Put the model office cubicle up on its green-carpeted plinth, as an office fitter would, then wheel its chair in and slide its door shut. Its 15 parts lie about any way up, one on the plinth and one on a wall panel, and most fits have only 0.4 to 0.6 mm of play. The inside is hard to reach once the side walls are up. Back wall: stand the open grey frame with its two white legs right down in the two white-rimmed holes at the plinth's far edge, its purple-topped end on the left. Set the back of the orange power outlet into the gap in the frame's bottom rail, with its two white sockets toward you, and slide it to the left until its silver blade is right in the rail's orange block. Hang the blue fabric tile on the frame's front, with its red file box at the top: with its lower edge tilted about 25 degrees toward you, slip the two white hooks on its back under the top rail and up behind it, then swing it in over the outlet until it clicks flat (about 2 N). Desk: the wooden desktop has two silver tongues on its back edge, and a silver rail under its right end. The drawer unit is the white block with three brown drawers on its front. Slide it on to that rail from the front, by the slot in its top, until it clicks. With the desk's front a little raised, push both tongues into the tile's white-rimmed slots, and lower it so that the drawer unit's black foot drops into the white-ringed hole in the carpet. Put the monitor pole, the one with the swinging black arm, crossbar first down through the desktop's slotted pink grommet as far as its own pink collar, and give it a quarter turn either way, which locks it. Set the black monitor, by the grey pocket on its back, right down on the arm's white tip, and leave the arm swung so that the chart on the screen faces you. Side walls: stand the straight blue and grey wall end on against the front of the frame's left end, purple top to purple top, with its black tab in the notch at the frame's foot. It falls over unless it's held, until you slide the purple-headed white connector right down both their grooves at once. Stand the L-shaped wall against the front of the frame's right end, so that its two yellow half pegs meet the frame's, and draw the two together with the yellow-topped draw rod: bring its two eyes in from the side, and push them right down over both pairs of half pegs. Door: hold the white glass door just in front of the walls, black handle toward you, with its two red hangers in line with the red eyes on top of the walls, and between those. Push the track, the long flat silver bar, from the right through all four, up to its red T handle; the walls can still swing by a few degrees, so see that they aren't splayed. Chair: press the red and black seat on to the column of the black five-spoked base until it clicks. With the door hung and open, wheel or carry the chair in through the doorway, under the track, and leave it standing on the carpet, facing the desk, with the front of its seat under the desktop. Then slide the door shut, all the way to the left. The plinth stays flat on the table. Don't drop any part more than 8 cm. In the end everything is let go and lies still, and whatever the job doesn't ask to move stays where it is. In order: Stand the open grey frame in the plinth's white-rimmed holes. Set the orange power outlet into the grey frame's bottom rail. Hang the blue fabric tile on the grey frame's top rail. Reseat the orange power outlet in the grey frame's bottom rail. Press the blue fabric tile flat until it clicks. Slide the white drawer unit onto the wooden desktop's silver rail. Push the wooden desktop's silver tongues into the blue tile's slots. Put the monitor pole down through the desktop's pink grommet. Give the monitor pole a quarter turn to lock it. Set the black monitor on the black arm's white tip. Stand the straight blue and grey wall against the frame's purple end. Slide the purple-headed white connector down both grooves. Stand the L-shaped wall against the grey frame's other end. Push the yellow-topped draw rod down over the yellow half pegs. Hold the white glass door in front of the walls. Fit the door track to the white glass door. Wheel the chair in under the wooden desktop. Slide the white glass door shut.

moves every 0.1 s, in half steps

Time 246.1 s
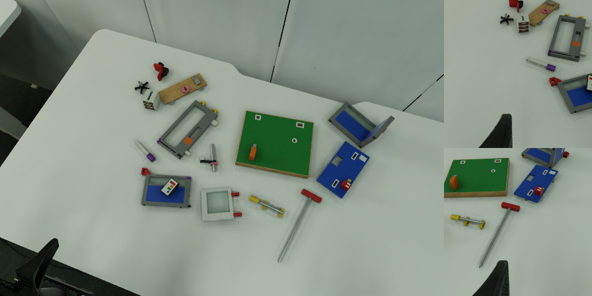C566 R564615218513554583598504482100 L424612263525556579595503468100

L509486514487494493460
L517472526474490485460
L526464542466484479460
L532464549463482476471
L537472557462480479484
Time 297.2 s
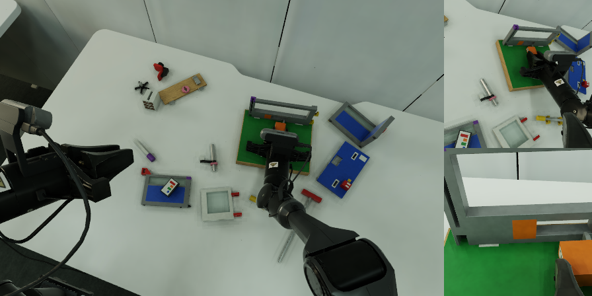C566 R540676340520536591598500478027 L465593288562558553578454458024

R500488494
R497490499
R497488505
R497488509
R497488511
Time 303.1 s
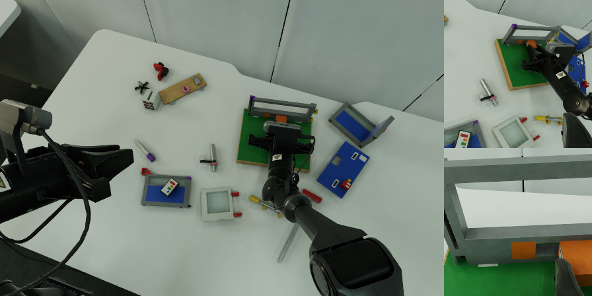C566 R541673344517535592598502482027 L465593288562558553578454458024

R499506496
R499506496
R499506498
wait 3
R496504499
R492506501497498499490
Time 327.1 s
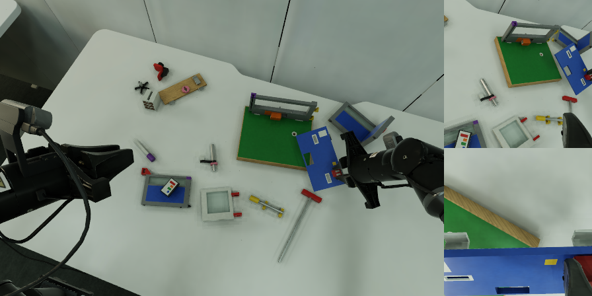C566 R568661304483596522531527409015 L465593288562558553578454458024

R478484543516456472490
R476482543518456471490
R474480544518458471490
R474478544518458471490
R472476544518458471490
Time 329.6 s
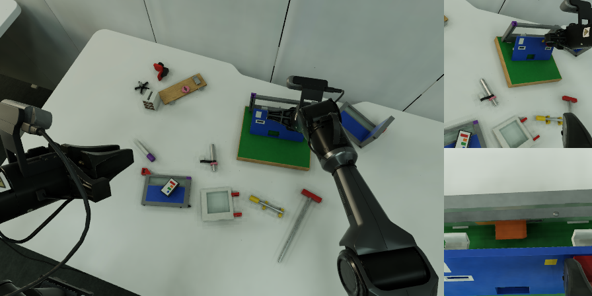C566 R549662339510588546598499480015 L465593288562558553578454458024

R501494510
R502496508
R502496508
R502496506
R502494506
R502496506
R502496506
R502496506
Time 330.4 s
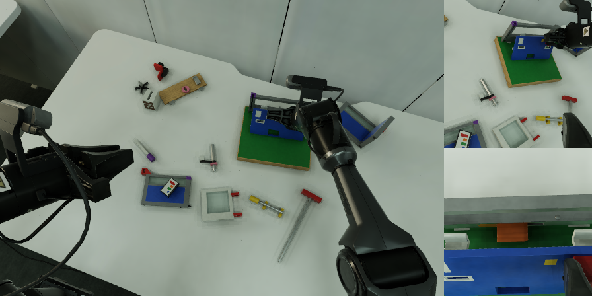C566 R549662340510588547598499481015 L465593288562558553578454458024

R503498503
R503498503
hold
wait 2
R503496510
R505496515
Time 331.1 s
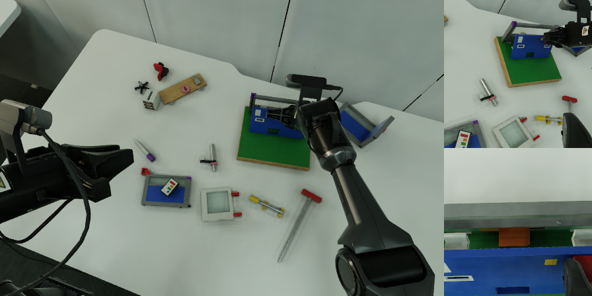C566 R549662341510587548598499482015 L465593288562558553578454458024

R506496513
R506498506
R504500507
R502498508503502501490
R502496506509502501490
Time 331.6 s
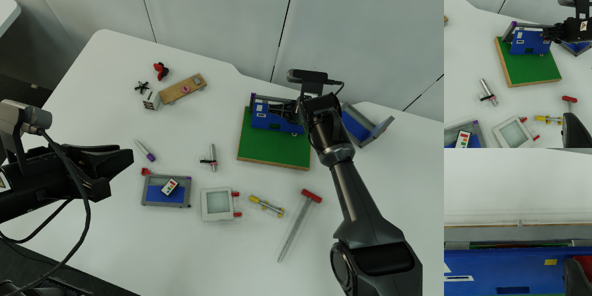C566 R550661344510586550598499482015 L465593288562558553578454458024

R499498504513502500490
R502496506516502499490
R501496504515502500490
R501496502512502498490
R499494498510502499490
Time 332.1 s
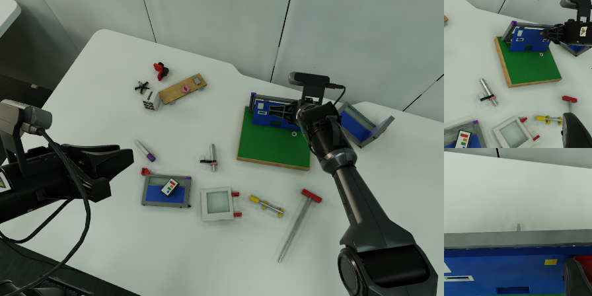C566 R551662345511581557598500481015 L465593288562558553578454458024

R499492496510500499490
R494492495510500499490
R492492496512500498490
R491492499510500497490
R491492499506500498490
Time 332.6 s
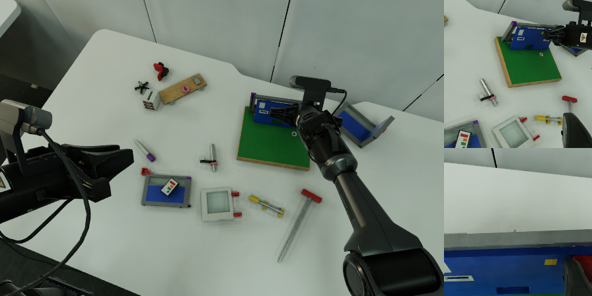C566 R551661345513577563598500480015 L465593288562558553578454458024

R491494499
R492494496
R491494497
R491494497
R492496496
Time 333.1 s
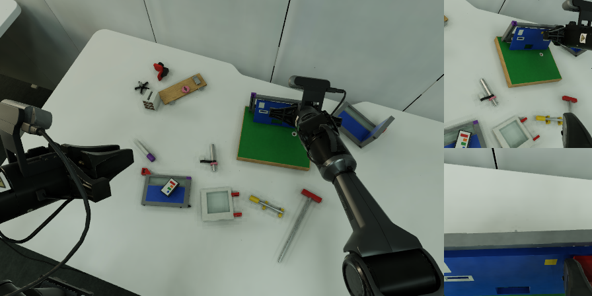C566 R551661345513576563598499480015 L465593288562558553578454458024

R495496497
R497496499
hold
hold
hold
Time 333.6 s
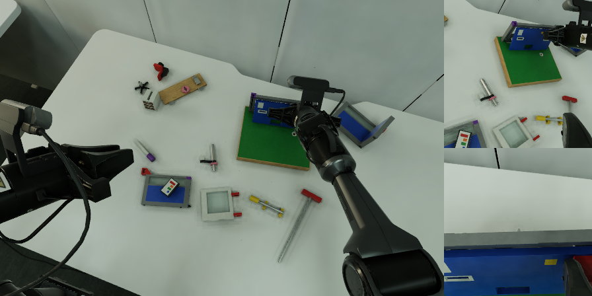C566 R550660345513576563598499480015 L465593288562558553578454458024

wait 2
R498502501492498502490
R497504503486498502490
R499502503490498501490
R501504497496500501490
R505506496504500499490
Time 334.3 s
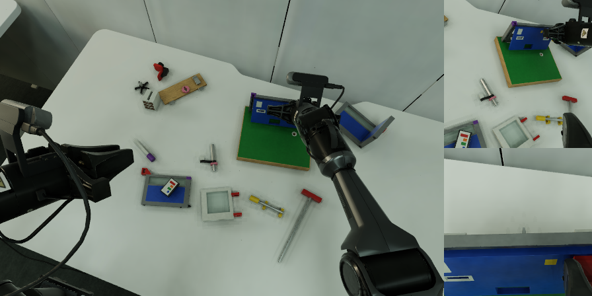C566 R549660345512579560598499481015 L465593288562558553578454458024

R503506497508500499490
R503500501508500499490
R501496504506500500490
R501494504
R501496504
